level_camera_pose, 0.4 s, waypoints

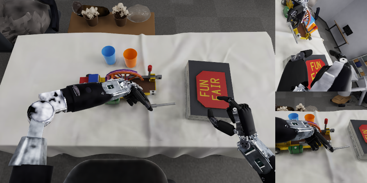R 255 571 213, -61 22 76, 38 -77 52, 43, tips 28 8 145, 17 73 142, 2 26 75, -14 30 76, -32 34 79. L 46 699 259, 70 53 -47, -9 73 68, 59, tips -16 7 143, -6 88 138, 6 33 70, 22 35 69, 39 39 69. Camera 772, 0 91 42, 100 0 0
R564643303439522576538423552043t500500500i500500500m500500500r500500500l500500500 L511675315570553453491573568059t500500500i500500500m500500500r500500500l500500500

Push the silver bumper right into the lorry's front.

R564641309441530575534425557043i500499500 L509670315570553453491573568013i500501500
